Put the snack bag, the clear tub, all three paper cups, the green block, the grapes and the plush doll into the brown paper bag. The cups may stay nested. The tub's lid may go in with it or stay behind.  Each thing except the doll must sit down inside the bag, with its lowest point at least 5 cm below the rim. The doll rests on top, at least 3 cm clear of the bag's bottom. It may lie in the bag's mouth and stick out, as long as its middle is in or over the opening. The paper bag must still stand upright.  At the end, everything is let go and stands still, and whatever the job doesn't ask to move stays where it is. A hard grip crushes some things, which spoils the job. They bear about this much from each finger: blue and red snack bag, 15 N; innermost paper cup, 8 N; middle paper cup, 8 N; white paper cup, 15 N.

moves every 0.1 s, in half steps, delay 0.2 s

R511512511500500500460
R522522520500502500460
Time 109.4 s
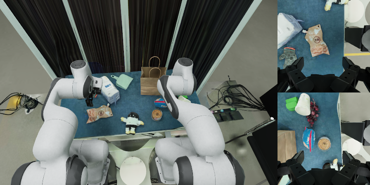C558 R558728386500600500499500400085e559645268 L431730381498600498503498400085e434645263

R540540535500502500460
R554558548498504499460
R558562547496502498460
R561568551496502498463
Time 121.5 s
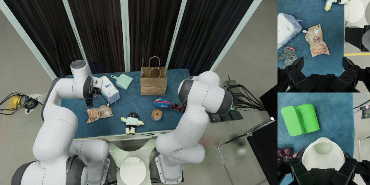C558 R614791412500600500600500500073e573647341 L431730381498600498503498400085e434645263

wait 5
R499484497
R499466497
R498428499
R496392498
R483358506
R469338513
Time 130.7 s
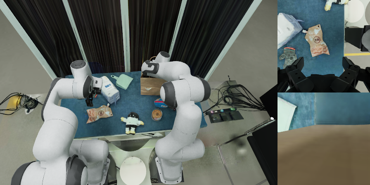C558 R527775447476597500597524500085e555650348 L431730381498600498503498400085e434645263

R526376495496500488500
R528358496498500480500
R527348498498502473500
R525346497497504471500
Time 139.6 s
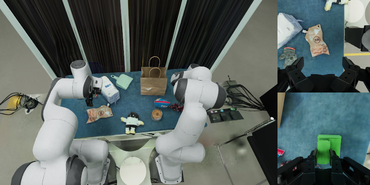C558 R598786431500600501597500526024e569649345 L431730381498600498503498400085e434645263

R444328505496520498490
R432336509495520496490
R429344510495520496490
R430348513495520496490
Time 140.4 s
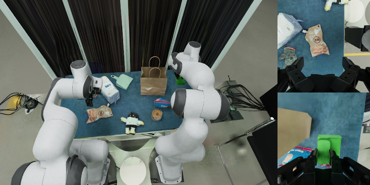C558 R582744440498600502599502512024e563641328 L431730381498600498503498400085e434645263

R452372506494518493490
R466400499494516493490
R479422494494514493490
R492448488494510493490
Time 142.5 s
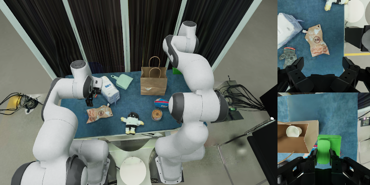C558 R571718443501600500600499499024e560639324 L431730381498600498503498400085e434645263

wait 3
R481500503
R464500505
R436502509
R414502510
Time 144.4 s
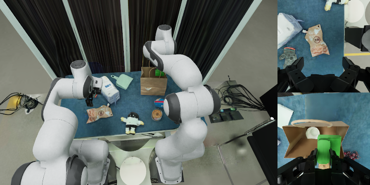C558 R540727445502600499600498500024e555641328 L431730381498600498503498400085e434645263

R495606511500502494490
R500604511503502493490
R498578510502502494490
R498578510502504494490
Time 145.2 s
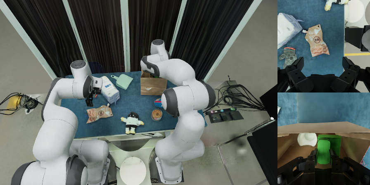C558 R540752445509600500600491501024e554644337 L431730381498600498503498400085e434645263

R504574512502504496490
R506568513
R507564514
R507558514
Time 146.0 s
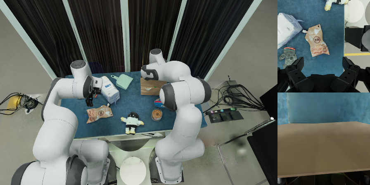C558 R541770446511599500599489501024e553648345 L431730381498600498503498400085e434645263

R504526512
R502528512
R502530512
R502528512
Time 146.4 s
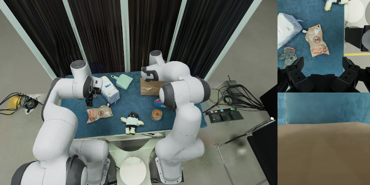C558 R542773446512599500599488501024e553649346 L431730381498600498503498400085e434645263

R502522512
R502516512
R501512513503504499514
R499510513503504499509
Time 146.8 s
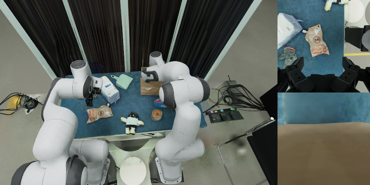C558 R542776446512599500599488501024e553650348 L431730381498600498503498400085e434645263

R500510511503502499509
R499508508
R500504506
R500500506
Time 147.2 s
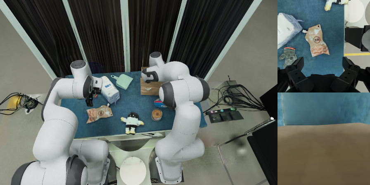C558 R542777447512599501599488500033e553650348 L431730381498600498503498400085e434645263

R500498504
R498498504
hold
hold
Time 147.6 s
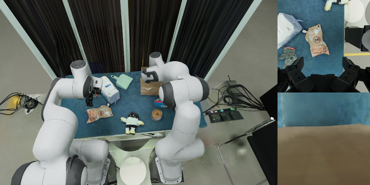C558 R542777447512599501599488499033e553651349 L431730381498600498503498400085e434645263

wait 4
R499482497
R496464498
R493426497
R490394494497500501500
R486360488498500506500
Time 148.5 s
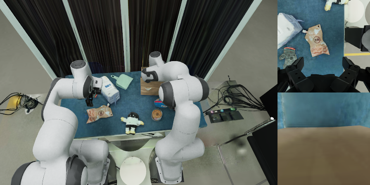C558 R542776448513599502599487499033e553650348 L431730381498600498503498400085e434645263

R479340483498500510500
R476332479497498514500
R475330477496496516500
R475334477496496516500
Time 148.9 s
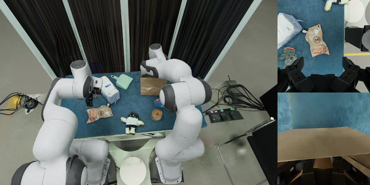C558 R541758450513599502599487497033e553647342 L431730381498600498503498400085e434645263

R476338479496496516500
R477346476496496516500
R476350473496494516500
R481374456496494516540
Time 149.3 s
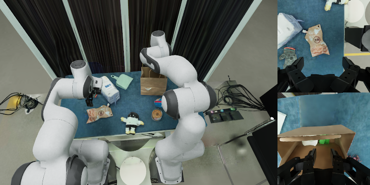C558 R539734449508600501600492497033e554642333 L431730381498600498503498400085e434645263

R487394436497494514540
R494432413495494511540
R499460396496494509540
R503484387496494509531
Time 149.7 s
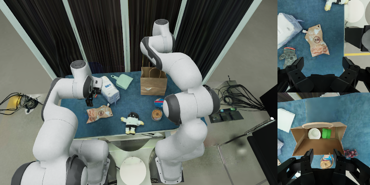C558 R537715445504600501600496496050e555640326 L431730381498600498503498400085e434645263

R506506379497494507522
R507520376497494507512
R508530374497494507500
R504526400500494506500
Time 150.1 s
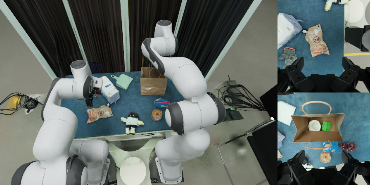C558 R538711433503600499600497496083e555638315 L431730381498600498503498400085e434645263

R505536407501494507500
R504546411501494507500
R503558406501494507500
R501548423501496507500
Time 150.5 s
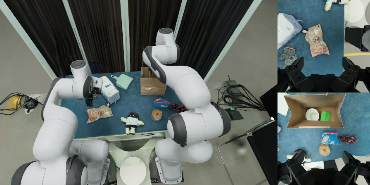C558 R539715420503600497600497497085e556637305 L431730381498600498503498400085e434645263

R500554425504496506500
R499558424504496506500
R497568417504494506500
R494554429504494506500
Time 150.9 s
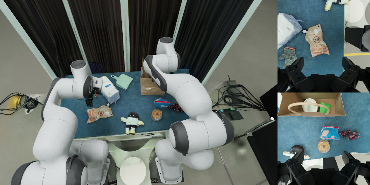C558 R541722411503600495600497497085e557637297 L431730381498600498503498400085e434645263

R495556427504494506500
R494558424504496506500
R494566418504496506500
R494554431504496506500
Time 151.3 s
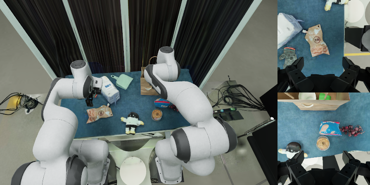C558 R542731403503600495600497497085e558638291 L431730381498600498503498400085e434645263

R496558431504496506500
R496562431504496506500
R496570425504496506500
R495556438502496505500
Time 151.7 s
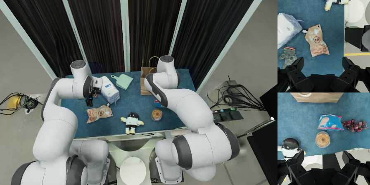C558 R542739394503600494600497497085e558639286 L431730381498600498503498400085e434645263

R496562440502496505500
R495568444504496506500
R495582442504496506500
R496566451504496506500
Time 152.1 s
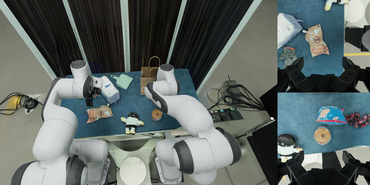C558 R542748387502600493600497497085e559639282 L431730381498600498503498400085e434645263

R497572455502496505500
R496576462503496503500
R495584464502496505500
R496574468
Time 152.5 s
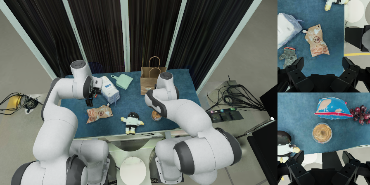C558 R543758382502600493600498498085e559639282 L431730381498600498503498400085e434645263

R495572474
R496564483
R494558487
R494552489
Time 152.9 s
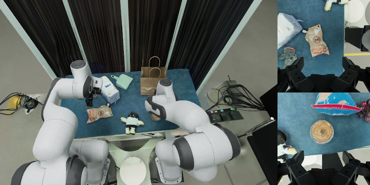C558 R543768378502600494600498498085e559638286 L431730381498600498503498400085e434645263

R494544489
R494536489
R496530490
R496528490
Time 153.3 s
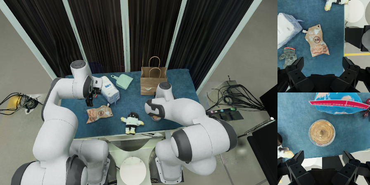C558 R543775378501600493600498498085e558637292 L431730381498600498503498400085e434645263

R495528491
R495528491
R496526490
R496520490
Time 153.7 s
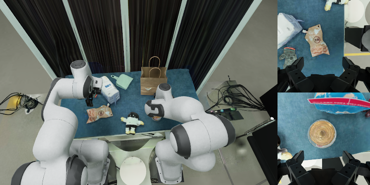C558 R543778378501600493600499498085e557637296 L431730381498600498503498400085e434645263

R496514490
R496510490
R496506490
R497504490
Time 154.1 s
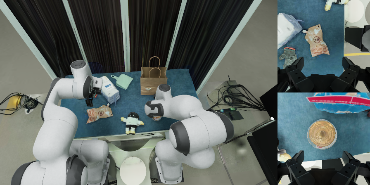C558 R543780378501600493600499498085e557637299 L431730381498600498503498400085e434645263

R500502494
R503500497
R504498500
R506496502
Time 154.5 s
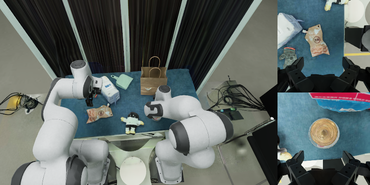C558 R542781376500600493600500500085e557637299 L431730381498600498503498400085e434645263

R506496502
R504496502
R502496501
hold
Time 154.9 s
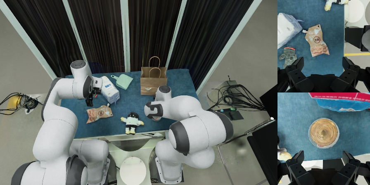C558 R542781376500600494600500500085e557637299 L431730381498600498503498400085e434645263

hold
hold
hold
hold
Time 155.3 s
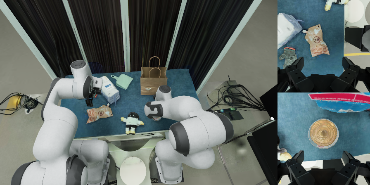C558 R542781377500600494600500500085e557637298 L431730381498600498503498400085e434645263

hold
R501516498
R501530498
R500546500
R497562503
R496570505
R497572507
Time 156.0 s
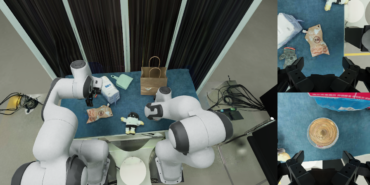C558 R542783376500600495600500499085e556637301 L431730381498600498503498400085e434645263

R496568516
R497562523
R497550533501500498500
R496538542504500500500
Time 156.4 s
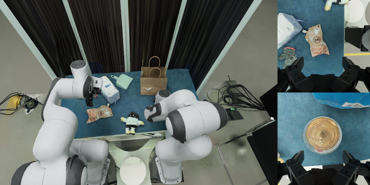C558 R542791376500600495600500499085e555637311 L431730381498600498503498400085e434645263

R496528546
R496522546505502498500
R497518544505502498500
R498516542507502499500
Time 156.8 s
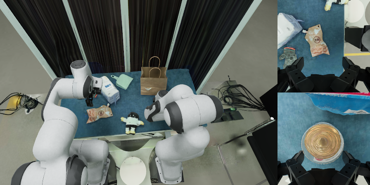C558 R542794379500600497600500500085e554638319 L431730381498600498503498400085e434645263

R498516532
R499516523
R500514515
R501514513
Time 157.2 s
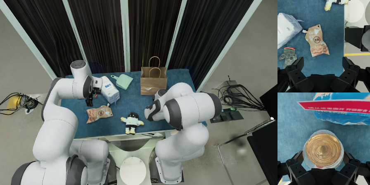C558 R542795383500600500600500500085e554639322 L431730381498600498503498400085e434645263

R501514513499502497485
R501514513501502498485
R500514511498502499488
R501514507498502499488
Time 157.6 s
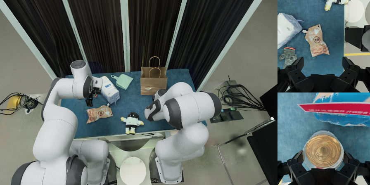C558 R542795384500600501600500500082e554639323 L431730381498600498503498400085e434645263

R500512504497502501488
R502512501
R500512500
R501512498
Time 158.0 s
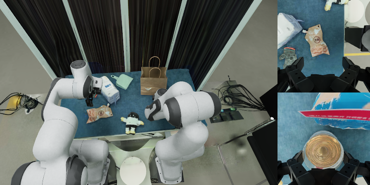C558 R542795385500600501600500500082e554639324 L431730381498600498503498400085e434645263

R501512498
R501512498
R502512496
R500496494
R499478491
R498442488
R497406486
R494362489
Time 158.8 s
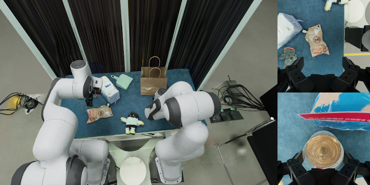C558 R542795386500600500600500499082e554639322 L431730381498600498503498400085e434645263

R491332490
R488360487506496502490
R486358492506496502490
R486358498503494503490
